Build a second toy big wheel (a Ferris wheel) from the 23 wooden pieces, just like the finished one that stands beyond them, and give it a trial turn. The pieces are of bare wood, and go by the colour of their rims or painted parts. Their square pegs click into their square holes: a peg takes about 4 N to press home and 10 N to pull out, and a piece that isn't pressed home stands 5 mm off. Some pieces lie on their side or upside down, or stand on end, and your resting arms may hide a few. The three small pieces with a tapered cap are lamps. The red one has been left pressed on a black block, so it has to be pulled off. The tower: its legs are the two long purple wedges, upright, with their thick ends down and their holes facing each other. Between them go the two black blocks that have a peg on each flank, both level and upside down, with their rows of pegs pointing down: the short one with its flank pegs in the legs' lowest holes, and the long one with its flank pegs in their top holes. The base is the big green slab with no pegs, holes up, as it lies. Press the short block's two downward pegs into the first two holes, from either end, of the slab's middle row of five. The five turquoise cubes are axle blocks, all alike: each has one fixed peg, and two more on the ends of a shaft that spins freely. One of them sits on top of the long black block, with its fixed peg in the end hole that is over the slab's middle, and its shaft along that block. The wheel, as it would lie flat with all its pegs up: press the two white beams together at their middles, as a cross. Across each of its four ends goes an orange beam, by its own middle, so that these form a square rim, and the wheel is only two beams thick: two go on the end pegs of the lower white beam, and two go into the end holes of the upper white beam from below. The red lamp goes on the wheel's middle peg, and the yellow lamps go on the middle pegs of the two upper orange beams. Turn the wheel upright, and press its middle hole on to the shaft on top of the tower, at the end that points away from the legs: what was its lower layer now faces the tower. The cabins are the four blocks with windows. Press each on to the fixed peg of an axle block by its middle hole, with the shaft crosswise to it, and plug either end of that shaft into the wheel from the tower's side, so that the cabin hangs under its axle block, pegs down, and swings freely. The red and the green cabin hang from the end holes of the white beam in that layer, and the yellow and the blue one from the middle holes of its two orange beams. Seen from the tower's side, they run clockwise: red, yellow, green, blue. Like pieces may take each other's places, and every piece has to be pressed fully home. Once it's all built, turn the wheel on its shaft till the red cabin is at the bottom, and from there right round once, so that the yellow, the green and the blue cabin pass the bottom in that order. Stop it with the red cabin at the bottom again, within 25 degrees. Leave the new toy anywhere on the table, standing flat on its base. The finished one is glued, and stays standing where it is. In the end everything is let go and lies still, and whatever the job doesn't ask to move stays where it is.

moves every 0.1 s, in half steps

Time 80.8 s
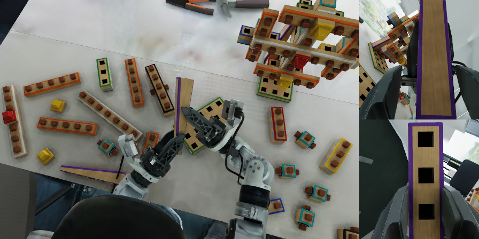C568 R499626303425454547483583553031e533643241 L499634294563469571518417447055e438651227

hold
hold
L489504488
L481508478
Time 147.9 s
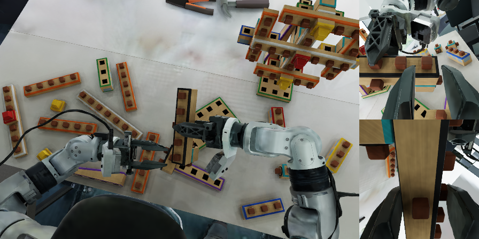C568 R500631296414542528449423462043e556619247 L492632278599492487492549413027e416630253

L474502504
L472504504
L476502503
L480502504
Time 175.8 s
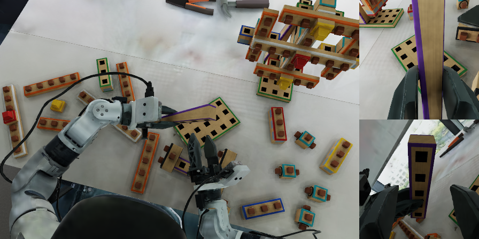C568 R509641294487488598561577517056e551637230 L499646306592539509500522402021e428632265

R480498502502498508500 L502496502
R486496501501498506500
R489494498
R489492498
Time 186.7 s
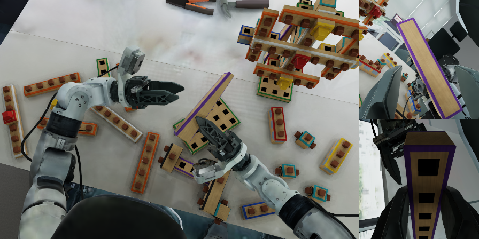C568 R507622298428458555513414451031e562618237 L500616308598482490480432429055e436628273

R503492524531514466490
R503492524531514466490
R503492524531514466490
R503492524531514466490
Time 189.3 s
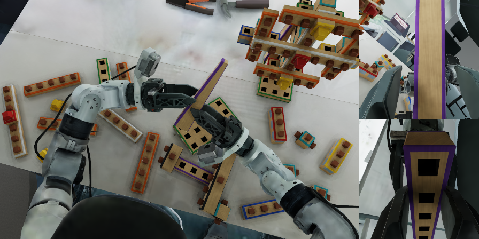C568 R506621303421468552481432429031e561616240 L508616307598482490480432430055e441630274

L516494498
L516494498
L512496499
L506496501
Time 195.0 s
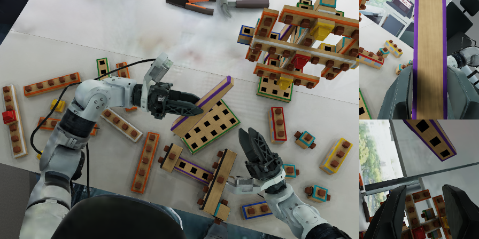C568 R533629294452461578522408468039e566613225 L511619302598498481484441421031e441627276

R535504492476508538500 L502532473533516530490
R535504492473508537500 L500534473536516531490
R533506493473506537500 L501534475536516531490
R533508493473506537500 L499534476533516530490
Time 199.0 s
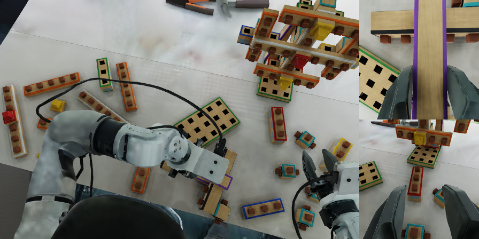C568 R570638284493531595600500507039e566589213 L511651277540591492458511410031e452608283

L491500504498500498490
L490500502
L495502497
L497506497
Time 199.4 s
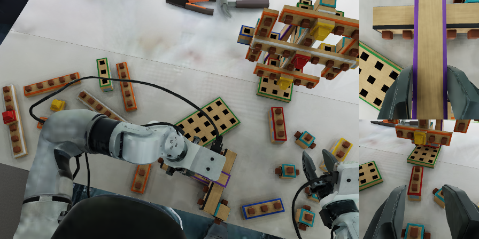C568 R570638284493531595600500507039e566589212 L510651278541591492459511410031e451608283

L498512498
L498514498
L498512498
L502508500e502494502
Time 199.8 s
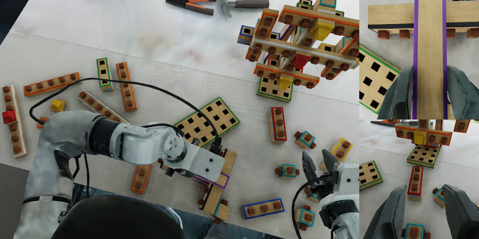C568 R570638284493531595600500507039e566589212 L510653277541591492458511410031e450609283

L504508499e504492501
L503508495
L503508495
L504504499
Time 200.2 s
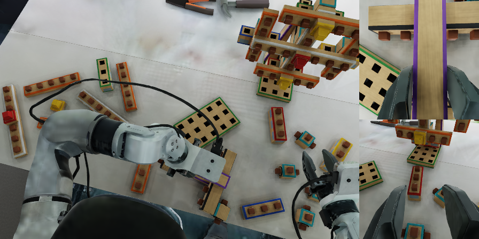C568 R570638284493531595600500507039e566589212 L511654278541591492458511410031e451608283

L502502502
L503502503
L502500508
L502500508495500503490
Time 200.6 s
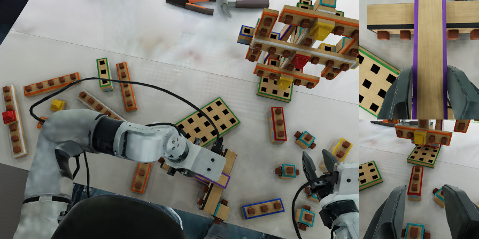C568 R570639284493531595600500507039e566589212 L511654278540591490458509410031e451608283

L499500506489498507490
L501502504485496507490
L503502503483496508490
L502502502489498505490
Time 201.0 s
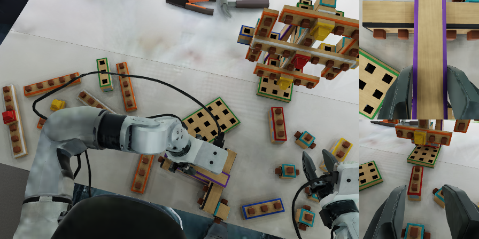C568 R570639284493531595600500507039e566589212 L511654278536592483459499409031e452606283

L500500500
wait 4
L498504500500500502490
L494510499501498504490
L490516500499498506490
L486522501500496508490
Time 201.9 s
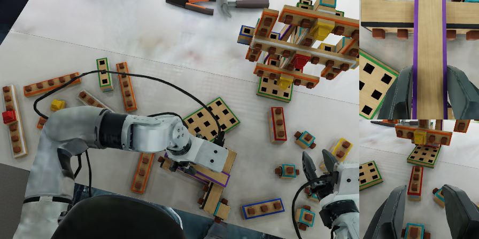C568 R570639284493531595600500507039e566589212 L511655279536592482460498409031e452606283

L484526502498494511490
L482530500496494511490
L482528500496496511490
L484524500498496511490
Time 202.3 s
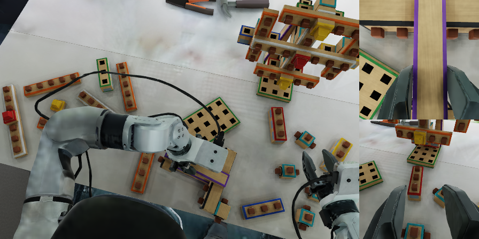C568 R570639284493531595600500507039e566589212 L511656279536592482460497408031e452607283

L483520498498496509490
L493510497499500504490
L502498498502502498490
hold
hold
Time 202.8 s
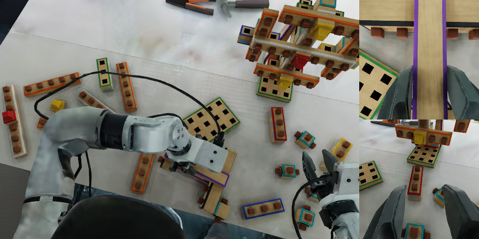C568 R570639284493531595600500507039e566589212 L511656279536592482460498408031e452607283

hold
hold
hold
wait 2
L500502500500500500525
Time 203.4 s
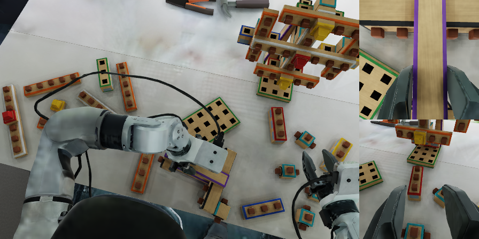C568 R570639284493531595600500507039e566589212 L511656279536592483460498408033e452607283

L500500500500500500525
L496490501500500500520
L495478503
L482452510502500498500
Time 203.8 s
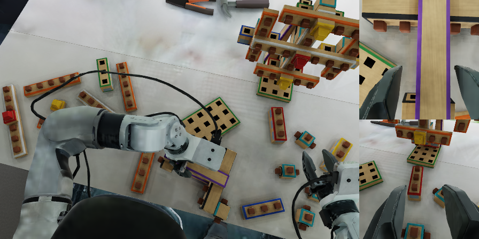C568 R570639284493531595600500507039e566589212 L509654280535592484461499408055e450606283

L471428517501500494500
L457434528506496489500
L452450531509494486500
L450460532511494483500
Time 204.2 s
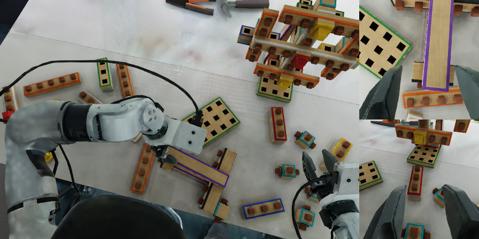C568 R570639284493531595600500507039e566589212 L501645286540591489467504406055e441600282

L471472519507498486500
L470472523510498488500
L462470531512496487500
L446466543513492485500
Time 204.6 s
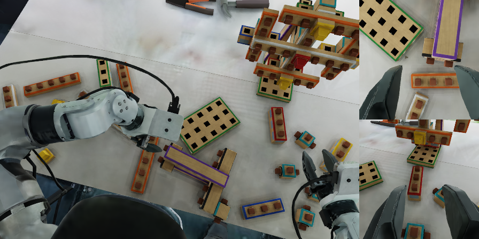C568 R570639284493531595600500507039e566589212 L491640293547588498474512404055e429598276

L471476525508498488500
L466482524509498496500
L453486529509496502500
L433488539510490506500
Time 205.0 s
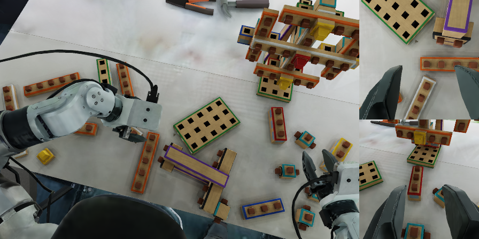C568 R570639284493531595600500507039e566589212 L482637298548587505478517404055e422597271

L457494526505494503500
L453508521503494514500
L443518519501494524500
L445518520501492524500
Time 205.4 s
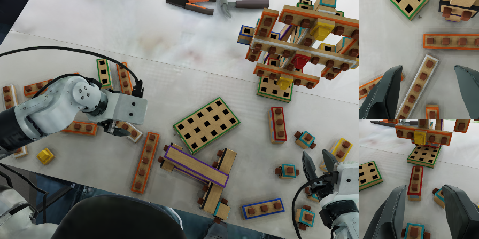C568 R570639284493531595600500507039e566589212 L474639301541591508480517404055e420596269

L444522516501492531500
L441530513498492537500
L433536513497492544500
L433540513496492546500
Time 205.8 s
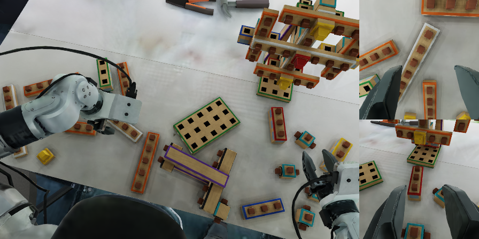C568 R570639284493531595600500507039e566589212 L462645304518598509481512402055e421595270

L431540513496490546500
L431538513496490546500
L455524508498494529500
L459520509500494527500
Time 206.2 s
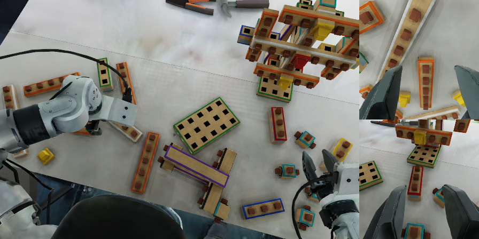C568 R570639284493531595600500507039e566589212 L453651305494600506484505402055e424596272

L461520507500496527500
L459522509498494529500
L473512508498496519500
L479508507499498515500
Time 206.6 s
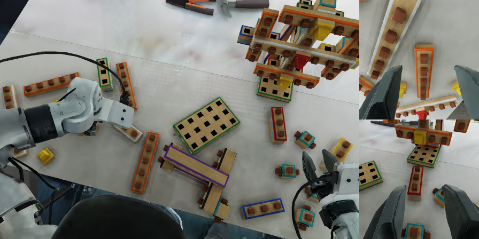C568 R570639284493531595600500507039e566589212 L447655306481598505486502401055e426597274

L479508507501498514500
L481510506501498514500
L483508506499498513500
L484508503499498513500
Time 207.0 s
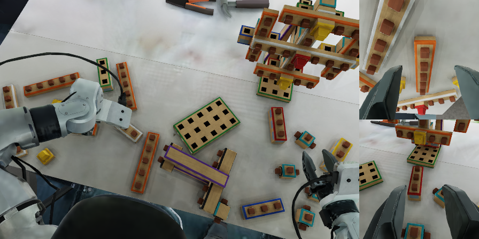C568 R570639284493531595600500507039e566589212 L444657307473596504487501401055e427597275

L484508503499498513500
L485506505501498512500
L485506505500498510500e511490506
L490504502e509490504
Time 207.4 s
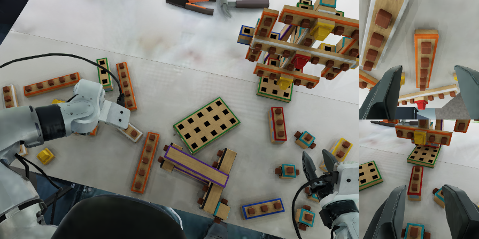C568 R570639284493531595600500507039e566589212 L441658307467594504488500401055e428597276

L496502499
hold
hold
hold
hold
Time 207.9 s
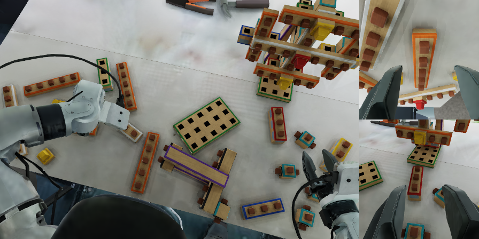C568 R570639284493531595600500507039e566589212 L441658307467594503488499401055e428597276

hold
L495518503
L491534504
L489542505
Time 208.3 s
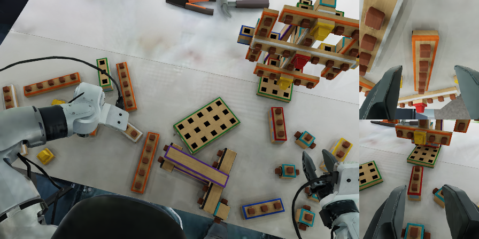C568 R570639284493531595600500507039e566589212 L439662307466594503489499401055e429599276

L493534506
L495526505
L495520505
L497518503
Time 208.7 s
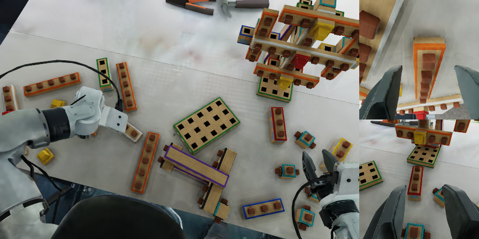C568 R570639284493531595600500507039e566589212 L438667308466594503488499401055e429602277

L496518501
L496516501
L496516501
L498514500
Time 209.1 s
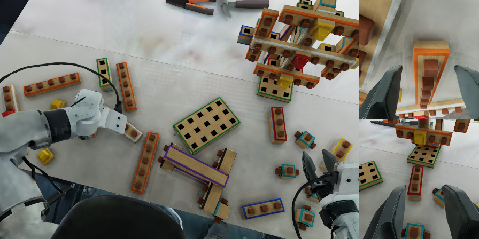C568 R570639284493531595600500507039e566589212 L437669308466594503488499401055e429603277

L500510500
L500504500
L502502500500502498460
L502502500500502498460
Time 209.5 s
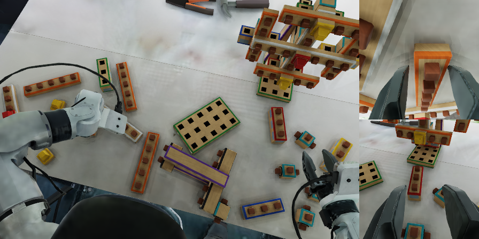C568 R570639284493531595600500507039e566589212 L437670308466594504488499401036e429603277

L500502498500500498460
L500502498500500498470
L500502498500500500470
L500500498498500500470
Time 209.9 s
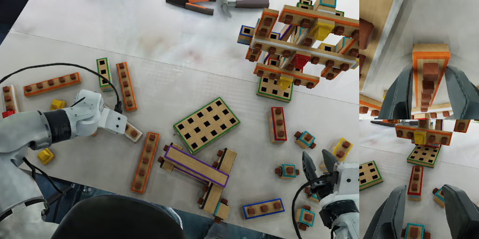C568 R570639284493531595600500507039e566589212 L437670308467594504488500401031e428603276

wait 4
L505474503500504500490
L510446506502506498490
L528432516507520494490
L544436523510532492490
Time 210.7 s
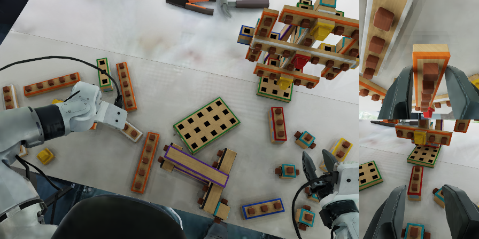C568 R570639284493531595600500507039e566589212 L440661310470595508481502402031e427598275

L555440527510540490490
L558440530512540489490
L563438533512542489490
L563436533514542489490
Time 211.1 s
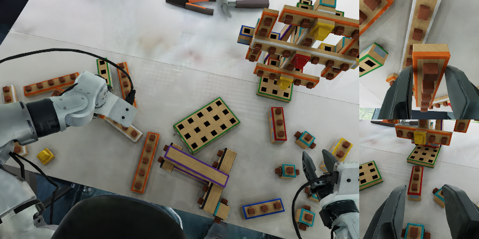C568 R570639284493531595600500507039e566589212 L450651314480596519458509410031e428594275

L561434534513540487490
L561434536513540487490
L561438536514540489490
L563442535512542489490
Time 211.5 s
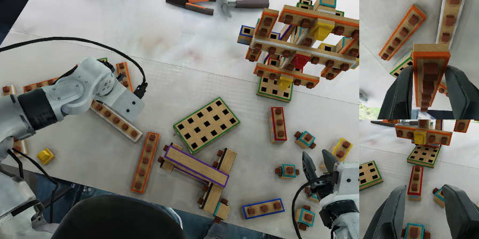C568 R570639284493531595600500507039e566589212 L460642319492596529439518423031e429591275

L566464530511544493490
L566480530510542498490
L565510525507542505490
L561530523504540509490
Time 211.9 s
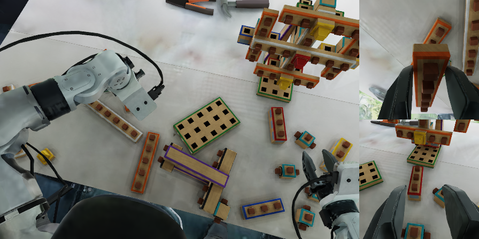C568 R570639284493531595600500507039e566589212 L471641323500595532420520443031e435591278

L551550517501534514490
L540560514500530518490
L527550512501522514490
L525550513501520514490
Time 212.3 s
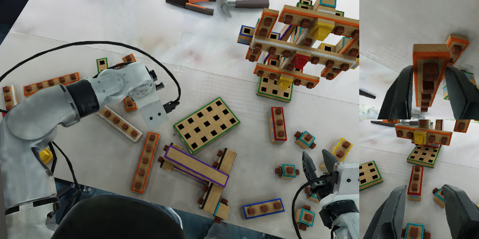C568 R570639284493531595600500507039e566589212 L478652324497595530410510458031e444596282

L523548511501516514490
L525546509501516514490
L515534511503512512490
L509528512504508507490
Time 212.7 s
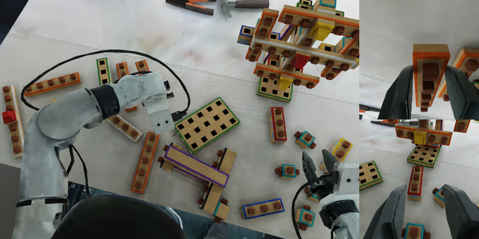C568 R570639284493531595600500507039e566589212 L483661324492595530405503468031e451601283

L507522511503504505490
L504518509503502503490
L504514507
L504512507502502502490
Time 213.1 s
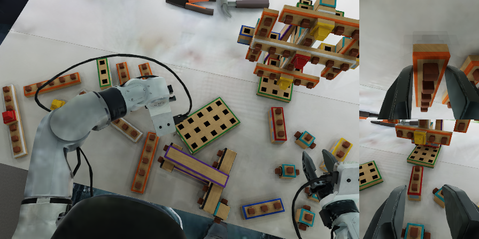C568 R570639284493531595600500507039e566589212 L483666324491595530405501469031e454604284

L504510507502504502490
L504510507
L504510507503502503490
L503504505
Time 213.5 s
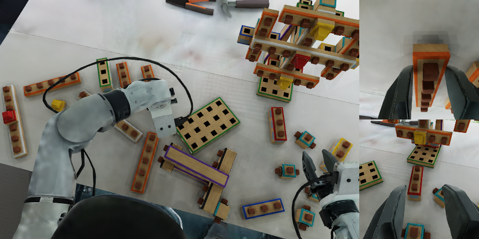C568 R570639284493531595600500507039e566589212 L484669324490595530404499471031e455606283

L501498506
L499496506
L499496506
L499496506
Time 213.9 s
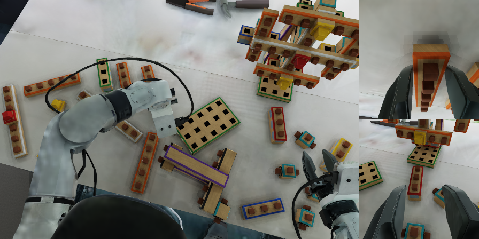C568 R570639284493531595600500507039e566589212 L484669324490595530404499471031e456606283

L501496506
L501496504
L501496504
L500496502
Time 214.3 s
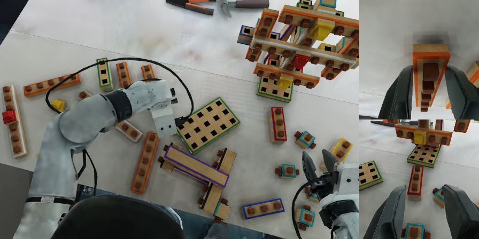C568 R570639284493531595600500507039e566589212 L484669325490595530404499471031e456606283

L500496502
hold
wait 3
L500504500
L502508500
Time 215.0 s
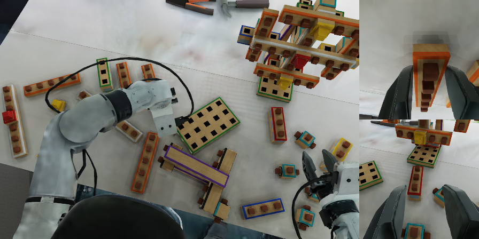C568 R570639284493531595600500507039e566589212 L484668325490595531404499471031e456606283

L502510500
L500514500
L500512498
L500508498
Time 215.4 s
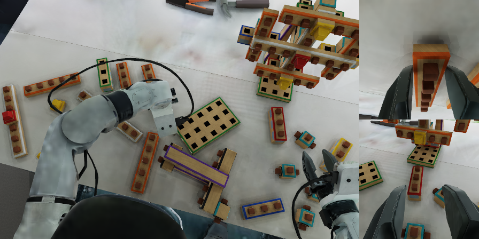C568 R570639284493531595600500507039e566589212 L484669326490594532404500471031e456606283

L501506496
L501506496
L501506496
L501506496
L500506498
hold
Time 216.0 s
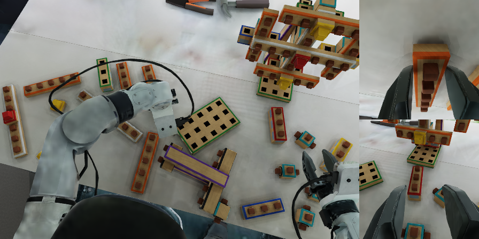C568 R570639284493531595600500507039e566589212 L484670325490594531404499471031e457607283

hold
hold
hold
L500500498500502500525
L500500498500502500525
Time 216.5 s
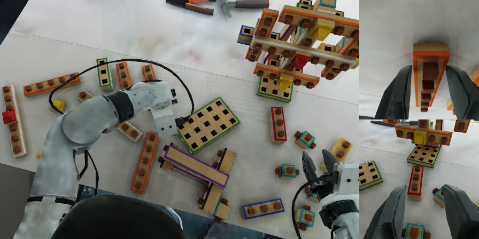C568 R570639284493531595600500507039e566589212 L484670325490594531404499471034e457607283

L500500498500502498521
hold
hold
hold
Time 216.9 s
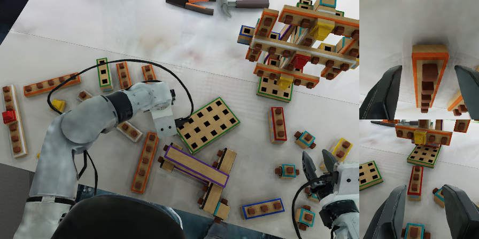C568 R570639284493531595600500507039e566589212 L484670325491595531404500472055e456606283

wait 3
L500476500
L500452500
L480450494492488493500
L464462483485478487500
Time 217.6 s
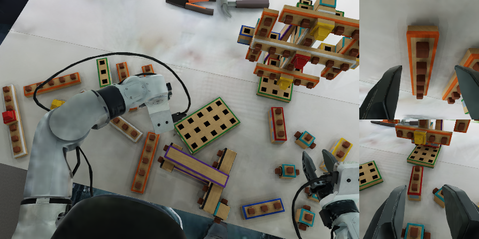C568 R570639284493531595600500507039e566589212 L481664325491595530405501468055e452603283

L450478478480470482500
L452482478481470480500
L454488479481468480500
L452490478479468480500
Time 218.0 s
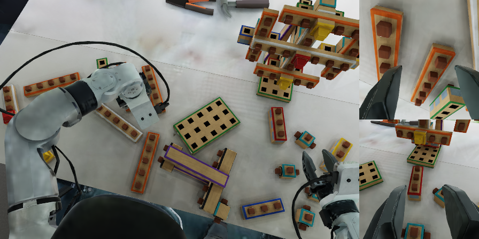C568 R570639284493531595600500507039e566589212 L470660323496598518414506449055e442600282

L452492478479468480500
L450490478479470480500
L474494483486482485500
L479492486489482486500
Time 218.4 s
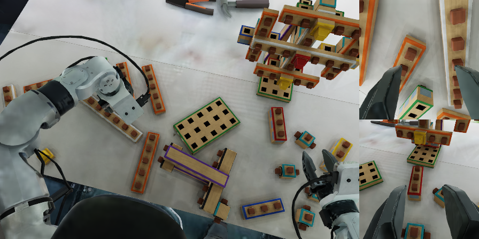C568 R570639284493531595600500507039e566589212 L461659320502600508425507435055e434600279

L475492489489482486500
L471492488487480487500
L486496491492488490500
L488496492492490492500
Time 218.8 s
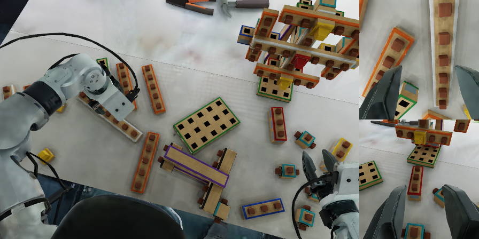C568 R570639284493531595600500507039e566589212 L456658319507600504432508427055e431600278

L488496492492490492500
L487496495492488492500
L487494495494490491500
L489496494494490491500
